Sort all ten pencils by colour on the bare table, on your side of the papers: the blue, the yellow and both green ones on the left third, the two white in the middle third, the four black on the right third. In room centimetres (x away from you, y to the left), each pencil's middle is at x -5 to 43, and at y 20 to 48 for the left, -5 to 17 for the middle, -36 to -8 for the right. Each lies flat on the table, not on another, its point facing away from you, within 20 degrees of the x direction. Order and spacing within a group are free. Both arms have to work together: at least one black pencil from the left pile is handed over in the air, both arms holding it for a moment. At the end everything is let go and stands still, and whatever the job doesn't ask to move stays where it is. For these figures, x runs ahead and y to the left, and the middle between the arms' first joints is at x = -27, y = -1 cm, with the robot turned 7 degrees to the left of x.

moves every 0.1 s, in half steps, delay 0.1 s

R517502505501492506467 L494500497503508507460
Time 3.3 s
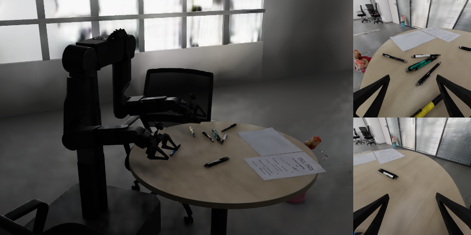C520 R498678631587534465463499407100e383676664 L537679741587537467464500407099e428676793

R533502507504484515467 L490504496504516511460
R552494506501476518480 L492498501508522511460
R557492497499472520500 L493500505512524514477
R559500499498472522500 L498496500512526512493
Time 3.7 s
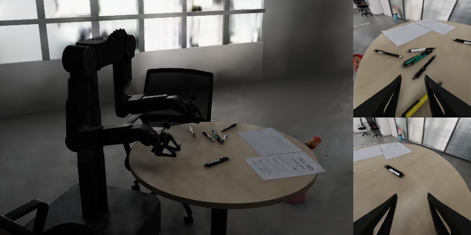C520 R506678635587546481479499402066e390675657 L533682740576550458452498412043e431675798

R562504502496474524500 L499494496510526512500
R566506505496472526500 L498496498512526512500
R568504503496472526500 L496500499514526512500
R565506496494474525500 L498500500515526510500
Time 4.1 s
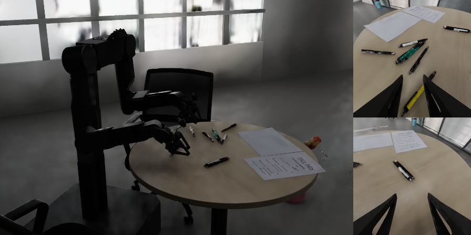C520 R519678639579561498501496400066e405670645 L530682738560561449436498423042e438672806

R565508500494474525500 L498500500515526510500
R563510500492474527500 L498504502516526513500
R563510498490474527500 L500506502518526511500
R563508498490474525500 L500506502518526511500
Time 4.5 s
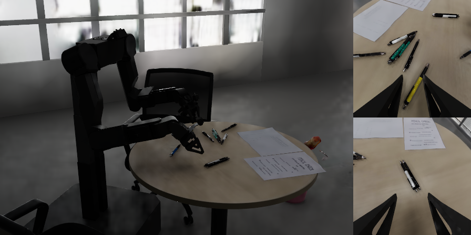C520 R532679643567573511524492403066e423662637 L527682737544571445422500437042e447668811

R563512498490476527500 L498506502517526511500
R563516498488476526500 L499506504519524509500
R564516504488474524500 L499508504519524509500
R555522511488474524500 L500508500519526507500
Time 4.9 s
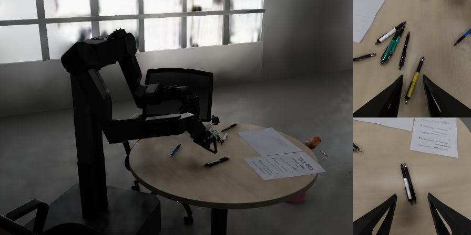C520 R544680643552584515545488411066e441649632 L524683736527580447412499453042e457663814

R546526516486474524500 L501510504521526507500
R531534507487482520500 L501510504521524507500e565456523
R522534502491488517500 L501510506521524505500e567450525
R510534500496494512500 L500512512524526504500
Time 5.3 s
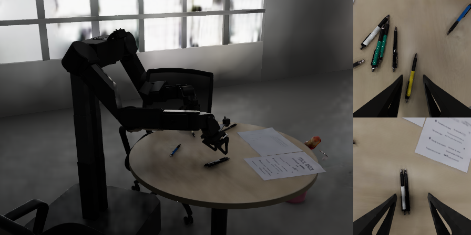C520 R551684646539591515560487421066e455636632 L522685735514588455404500471042e467658816

R506530499499500506500 L503512507521524505500
R502522500 L502514502515518505500e554458507
R502518502 L507514505512514502500e550452514
R505512505 L507516517512508500500
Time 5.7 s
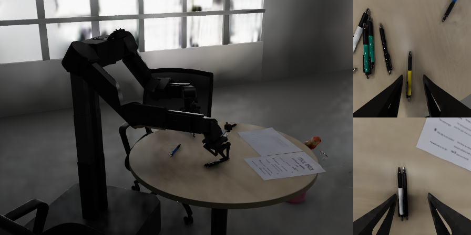C520 R551689644537592514560488421066e458633633 L520688735505593465401500486042e476652817

R505510505 L511514510
R505508505 L506514503e515480510
R506508503 L505516505e518476511
R505506505 L510512516
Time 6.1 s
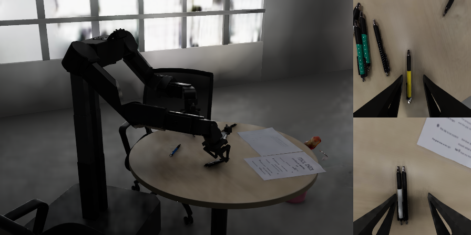C520 R551692644537592514560488421066e459633633 L519690734504594465401500488042e479648819

R505504505 L514508514
R507498507 L511504508
R507496505 L511502508e511486506
R507494505 L511502508e511486506
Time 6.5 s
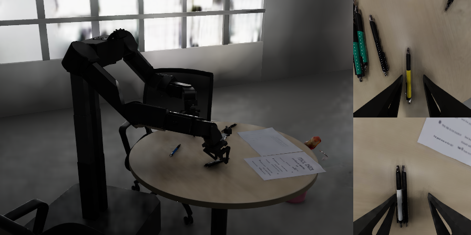C520 R551693644537592514560489421066e459632634 L519691734504594465401499487042e480646820

R507494505 L512500512
R505496505 L513498510
R505498507 L511498506
R502498502 L508498503
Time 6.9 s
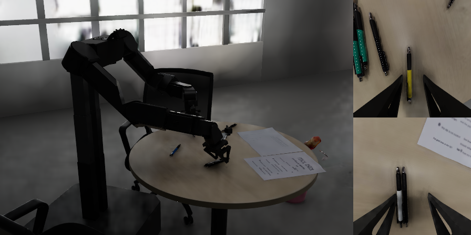C520 R552692645537592514560488421066e460632634 L520691735505594466401500487042e481645820

L504500503
hold
hold
hold
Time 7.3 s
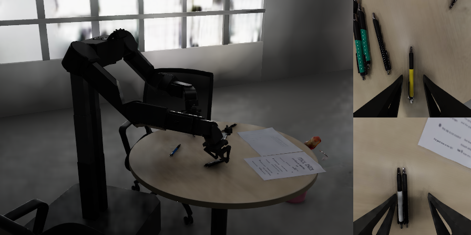C520 R552692645537592515560488421066e460632634 L521691736505594466401500486042e481645820

hold
R500500500500500500480 L503508505500500500490
R500500500500500500480 L505514509500500500490
R500504500500500500490 L504520511502498500495
R502506498 L501520508
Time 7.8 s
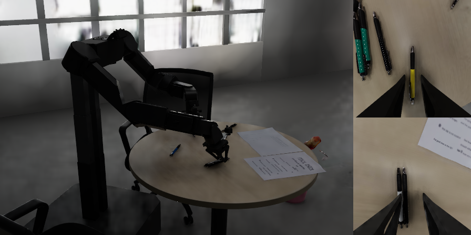C520 R552692645537592515560488421045e460632634 L523693737506594466401501486032e481645821

R500512498 L497520504e504494503
R498514500 L496520501e506494501
R499516506 L497516506
R501514506 L504506503
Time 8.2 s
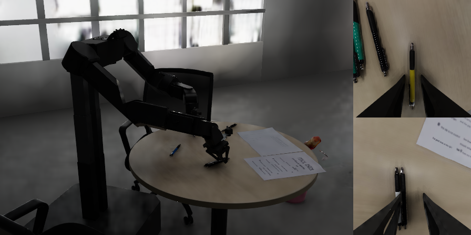C520 R552694645537592515560488421045e461631634 L522696737505594466401500486032e481644821

R503514507 L502506500
R503512505 L500508500
R499514504 L500508498
R499516504 L498510498
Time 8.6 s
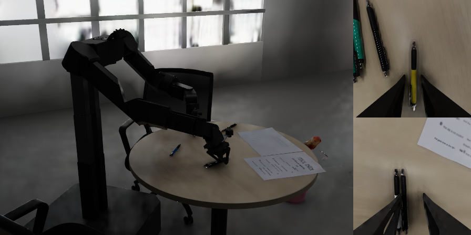C520 R553695645537592515560488421045e463629635 L522697737505594466401500486032e482644821

R501516504 L498508498
R501516504 L498508498
R497514506 L498508498
R493516505 L498508498
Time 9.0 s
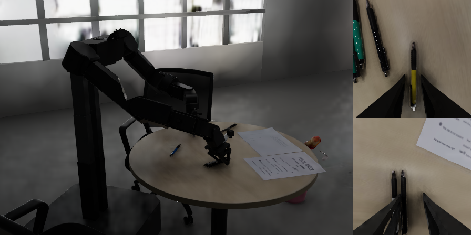C520 R555696645538591515560488421045e464628636 L522697737505594466401501486032e482644821

R495512505 L498508498
R493514505 L498508500
R493514505 L498508498
R493514505 L498508498
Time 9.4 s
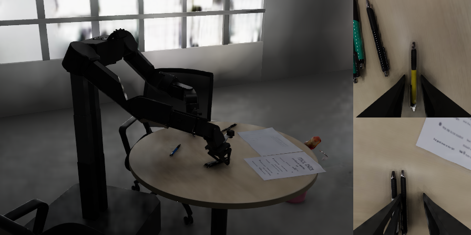C520 R555696645538591514560488421045e465627637 L522697737505594466401501486032e482644821

R493512505 L498508498
R493512505 L498508498
R493512505 L498508498
R493512505 L498508498
R493512505500500502460 L498508498502500502468
R493512505500500502460 L498508500502500502468
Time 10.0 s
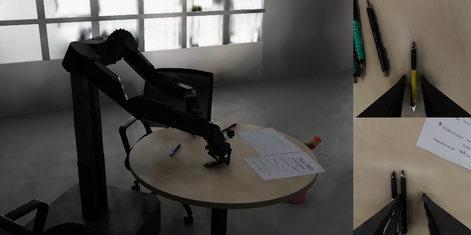C520 R555696646538592515560488421031e465627637 L522696737505594466401500487019e482644821

R495510503500500502470 L498510498500498500482
R494506497500500502491 L494508497500500500490
R494508497500500502492 L494506499502500502490
R494506497500500502492 L492506499502500502490
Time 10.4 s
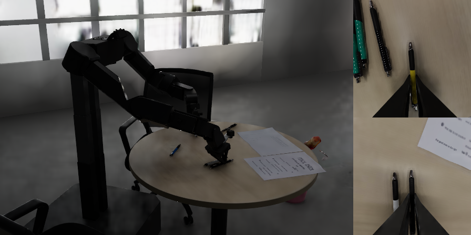C520 R555696646538591515560488421009e464628637 L523697737506594466401502485011e482644821

R494508497500500502492 L492506497
R496506497 L492506497
R495506495 L492506497
R494506497 L492506497
R495506495 L492506497
R494506497 L492506497
R494506497 L492506497
R496506497 L492506497
R496506497 L492506497
R494468497500500502506 L492482497500502502506
R494432497 L492460497
R495414495505512493500 L504450503498492500500
R496400473504524488500 L521444509497480495500
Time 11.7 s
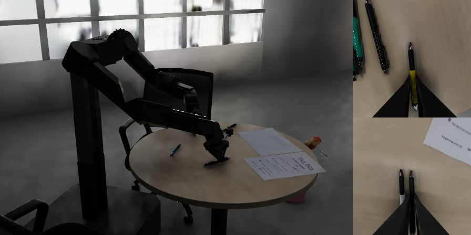C520 R551691647530594512559491420010e460633636 L522694738504595468402498482011e482643822

R477418466504526486500 L537454524497474495500
R456444460504528488500 L537470532496474497500e502474527
R455464464502524488500 L531482531498480498500e504474523
R452472460502522490500 L529488535502484498500
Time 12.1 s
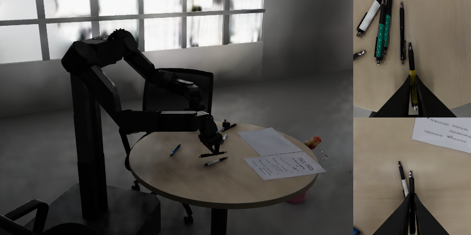C520 R542685643534594508542492410010e449645634 L529690744511595470407500464011e481641824

R450470458502522490500 L535486524498480498500
R445470453502524490500 L538484526496478497500
R462476461499516492500 L529486523496484497500
R463478466499516492500e450512472 L526492526498484500500
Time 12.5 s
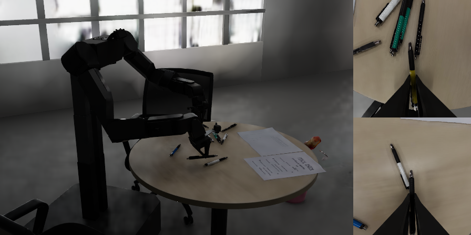C520 R531686638534594504529494405010e437653633 L535688748516594471412501453011e481639826

R454476460499522492500e442512470 L532492529498480500500e504482513
R435482449495522493500 L537494536500476500500e504482513
R455490466499514494500 L524494528502486498500
R462484472501518492500 L529490521498482498500
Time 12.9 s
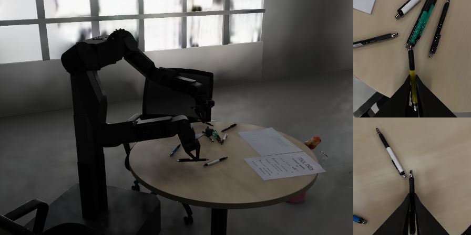C520 R521689633534594501516495401010e427657630 L540689754519594473419500441011e481638828

R456476458501530492500e448510484 L536492526498472498500
R461478465499522492500e453502478 L529492521498480498500
R459490465497522495500 L522498516498478500500
R464488472499530494500 L523502518498470500500
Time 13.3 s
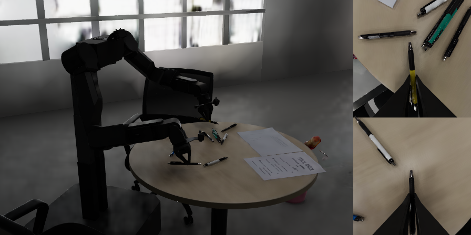C520 R513689627535594496496497400010e418660630 L546689759525594477431501428011e481638828

R465492480501534494500 L522506512496466499500e500512490
R471496481503538492500e472514510 L510516502496466501500e499518484
R487494494504536490500e486512512 L499520494498476502500
R492494497501532492500 L492522485498484502500
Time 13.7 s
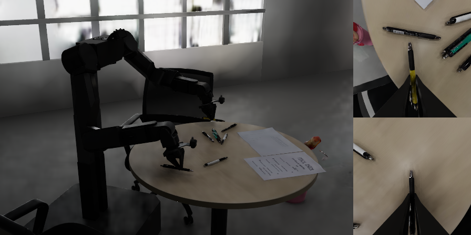C520 R505692622532594487468498405010e413663633 L552690764531594484451502413011e481639827

R501490504501516492500 L488518484497494504500
R508492511503510492500 L490514488
R507490497501516492500 L493514491
R507494497501510492500e501498496 L493516491
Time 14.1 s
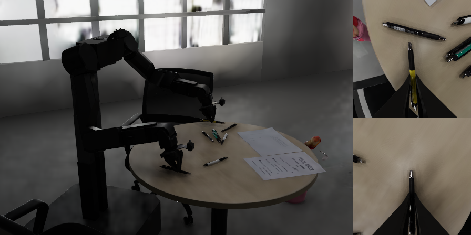C520 R504694623531594483456499410010e413665635 L551692763531594486454501411011e481641825

R506498501501502494500e498494488 L490518488
R505498497 L488520486
R499498482 L488520486
R497500481 L488516486
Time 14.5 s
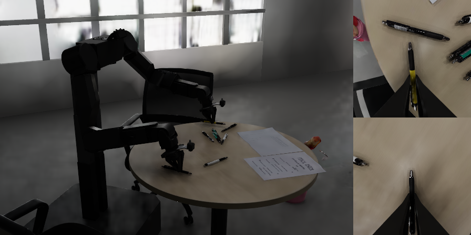C520 R506696625533593484456500410010e413665636 L552694764531594485455501411011e481642825

R497500483 L488512488
R497498483e495490479 L488508486
R496496485e495488479 L488508486
R496496485 L492504489e502498500
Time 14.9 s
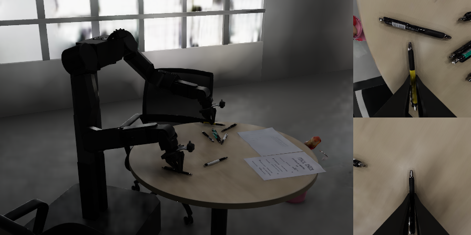C520 R506696624534593484455501410010e413665635 L551696763530594485454500411011e480642824

R496496485 L497500493e504494503
R496496485500502500514 L500496498500500500514
R496496485500502500514 L500496500500500500513
R498494488498502500510 L502496500500500500509
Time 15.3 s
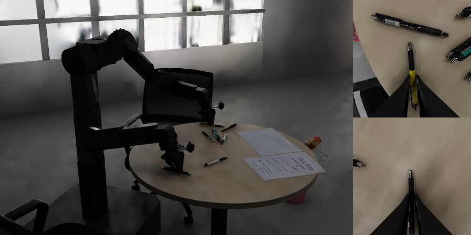C520 R506696624534593484455501411021e412664634 L550697762530594485453500412022e480643824

R500494490 L504496501
R501494494 L504496503
R501494496 L504496503
R502494498 L504496503
